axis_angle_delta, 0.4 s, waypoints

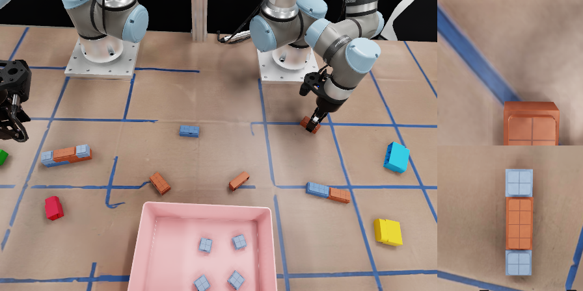R 468 -420 181, 0 0 -100, 97 24 0, 50. L 327 405 18, 0 0 -100, -76 65 0, 50. Camera 812 19 714, -49 6 -87, 2 100 6

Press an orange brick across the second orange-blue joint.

right position: 0.0 0.0 0.0; rotation: 0.07 -0.22 -0.97 0.1; gripper: 5.0
left position: 0.0 -0.1 0.0; rotation: -0.10 0.18 -0.98 0.1; gripper: 0.9
